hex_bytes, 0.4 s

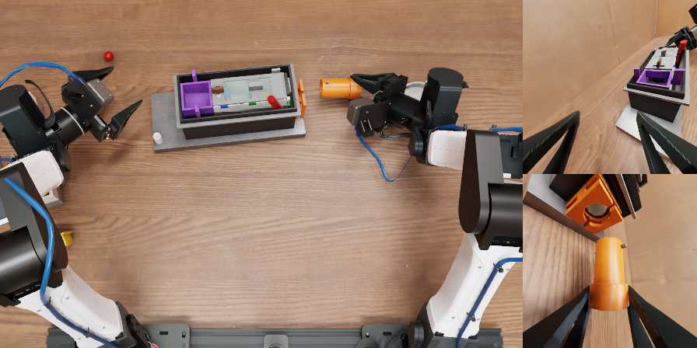R 195 840 456, -68 37 63, 2 -85 53, 43. L -244 766 413, 67 21 71, 65 29 -70, 74. Camera 895, 1 95 31, 100 -1 0

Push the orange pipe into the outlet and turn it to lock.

8317E481C81F8447A1FFF80080080080080080034E
